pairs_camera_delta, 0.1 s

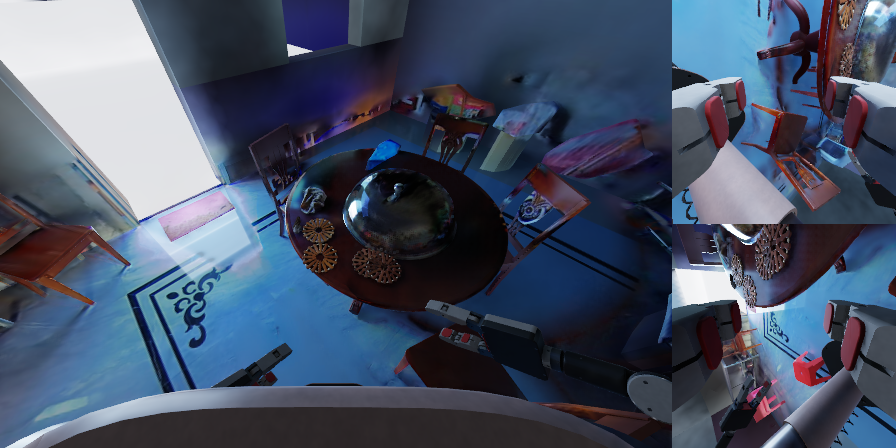R 327 311 737, -57 4 82, 45 85 28, 106. L -184 454 743, 49 3 87, 46 -86 -24, 106. Base. Camera 950, 1 -66 -75

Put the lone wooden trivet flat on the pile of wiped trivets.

R: position x=+0 y=+0 z=+0 | L: position x=+0 y=-1 z=+0 rotation rx=+0.1 ry=+0.0 rz=-0.1 grip=+1 | base forward=+10 left=+3 turn_left=-0.4
